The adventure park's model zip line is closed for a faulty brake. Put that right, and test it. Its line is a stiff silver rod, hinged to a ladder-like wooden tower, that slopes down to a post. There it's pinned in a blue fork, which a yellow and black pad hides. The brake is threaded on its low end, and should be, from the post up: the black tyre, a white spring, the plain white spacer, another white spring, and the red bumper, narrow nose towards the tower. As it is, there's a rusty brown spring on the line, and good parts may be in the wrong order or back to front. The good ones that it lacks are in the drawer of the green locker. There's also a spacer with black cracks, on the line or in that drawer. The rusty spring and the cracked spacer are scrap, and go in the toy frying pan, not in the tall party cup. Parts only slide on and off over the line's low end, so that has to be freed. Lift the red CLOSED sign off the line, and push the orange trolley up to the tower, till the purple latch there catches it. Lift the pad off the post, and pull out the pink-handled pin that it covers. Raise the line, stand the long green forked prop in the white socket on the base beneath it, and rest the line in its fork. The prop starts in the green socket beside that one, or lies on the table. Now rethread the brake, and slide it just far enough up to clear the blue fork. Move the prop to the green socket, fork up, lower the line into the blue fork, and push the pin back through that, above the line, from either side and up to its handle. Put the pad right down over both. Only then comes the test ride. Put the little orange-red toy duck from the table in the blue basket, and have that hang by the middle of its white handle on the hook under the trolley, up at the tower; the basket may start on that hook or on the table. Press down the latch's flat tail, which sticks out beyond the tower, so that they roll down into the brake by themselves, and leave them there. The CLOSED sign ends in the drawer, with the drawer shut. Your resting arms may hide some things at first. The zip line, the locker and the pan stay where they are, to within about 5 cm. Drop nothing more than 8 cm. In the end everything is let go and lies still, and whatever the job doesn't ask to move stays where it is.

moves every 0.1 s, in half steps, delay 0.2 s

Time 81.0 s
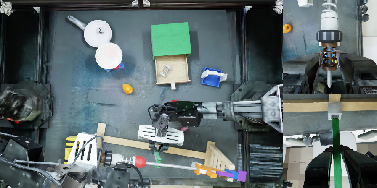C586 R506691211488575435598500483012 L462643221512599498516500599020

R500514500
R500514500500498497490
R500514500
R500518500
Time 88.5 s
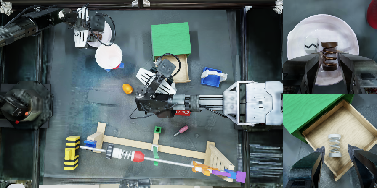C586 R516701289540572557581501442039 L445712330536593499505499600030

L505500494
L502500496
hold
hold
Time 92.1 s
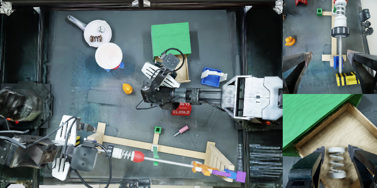C586 R521709296540572557581501442039 L458651226545589491517501599063

L529508492499498496500
L519502499
L514494502499496496500
L514494502
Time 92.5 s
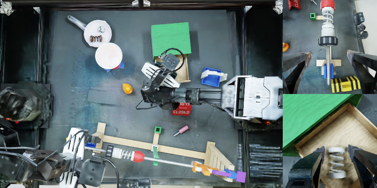C586 R521709296540572557581501442039 L462654220546588490519501598063

L512494504
L511494505
L510496503
L508496501
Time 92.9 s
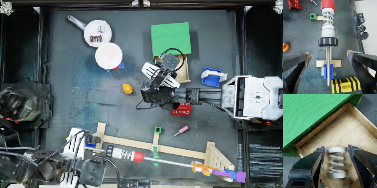C586 R521709296540572557581501442039 L463654220547588491518501598063

L506494501
L503494498
hold
hold
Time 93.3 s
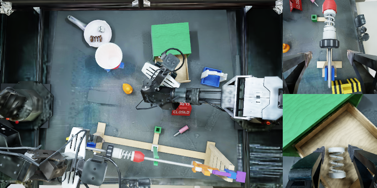C586 R521709296540572557581501442039 L463653221547588491517501599063

hold
hold
R498500501500502500461 L509514499
R498498501500500500461 L518532497
R500498500500502500475 L520542498
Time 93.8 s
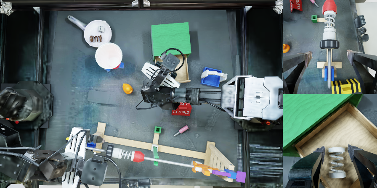C586 R521709296540572557581501442026 L464653220548587491517501599063

R498498501500502500475 L519552499
R497500500498500501475 L514548502
L510544500
L504530502
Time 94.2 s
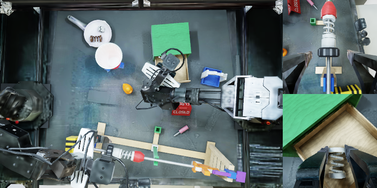C586 R521709296541572556581500441026 L469659219549587490517502599063

L497520502
L493514505
L492512503
L491514504502500503460
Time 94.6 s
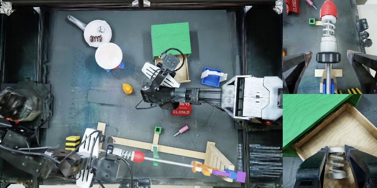C586 R521709296541572556581500441026 L470661219549587490517502599063

L492514506502500503460
L492510503502500503460
L496506501501500502460
L496506501501500502460
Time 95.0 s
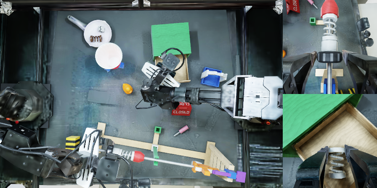C586 R521709296541572556581500441026 L470662219549587491517501599044

L495506503501500502460
L496506501
L497504502
L497504502
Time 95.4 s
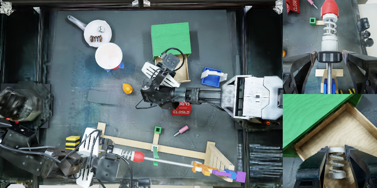C586 R521709296541572556581500441026 L470662219549587491517501599044

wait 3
R500474500 L481502504
R501450502 L463500507
R500402500 L445502509
R500366500 L438502512
R471374476481486504490 L433502513
R446398455462470505490 L433502513
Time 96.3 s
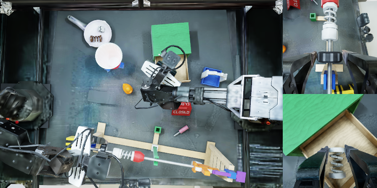C586 R521700296540573556582499442026 L463662221549587491517501599044

R417456431446454511490 L433500513
R401498418440446515490 L432502511
R387518409439440521490 L432502511
R382524402441438524490 L434502510
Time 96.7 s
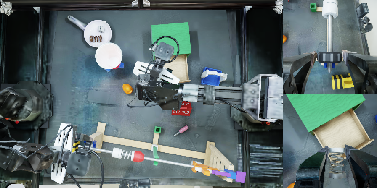C586 R509687286525588540594489466026 L450661223549587491517501599044

R378518400448436530490 L419510510
R379510397453436533490 L406514510
R374494398458438542490 L390516504
R375484395461438545490 L378522500
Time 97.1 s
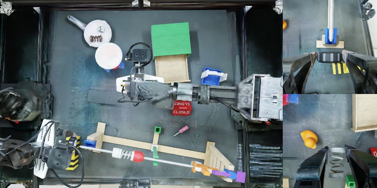C586 R489689271498599512600501508026 L435664226547588492515501599044

R372468399468440552490 L386524502
R375454402470444555490 L401522502500506497490
R377442408477448561490 L432514501
R379430412482450564490 L456508500
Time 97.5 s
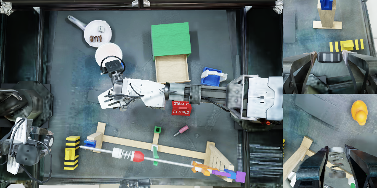C586 R468685256469594486585534540026 L414669227547588491515502599044

R382416419485456569490 L482500498
R384406423487460572490 L495498496
R391394435493466573490 L502496496
R395386442497472576490 L503496493
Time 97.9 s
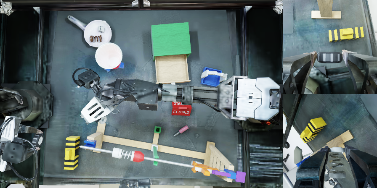C586 R448673244442574466550565556026 L408671228547588491517501599044

R417408441499482564490 L504494492
R434438431500488552490 L504494492
R462474422497494531490 L503496493
R480500416496496515490 L503496493
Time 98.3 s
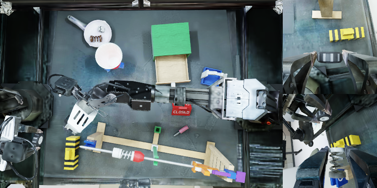C586 R432660237423548458515577562026 L408671228548588491516501599044

R497510433496498505490 L501494494
R509516454 L501494494
R512506475 L502494496
R508492487 L500496497
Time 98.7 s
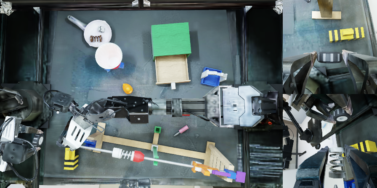C586 R430662227421544457510579561026 L408671227548587491517501599044

R505476489
R505470489499498506490
R503470490499498506490
R503474490
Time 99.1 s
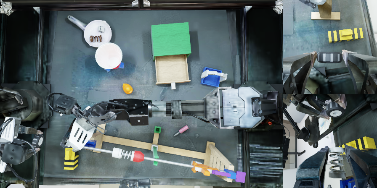C586 R431665226421545457511579561026 L408670227548587491517501599044

R503480490
R503488493
R501494494
hold
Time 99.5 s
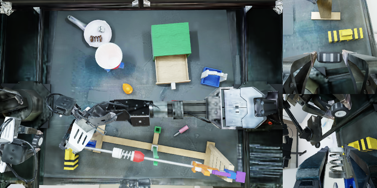C586 R431661225421543456509579560026 L408670227548587491517501599044

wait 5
R504500502
R510496503501498502490
R513496501
R514496502
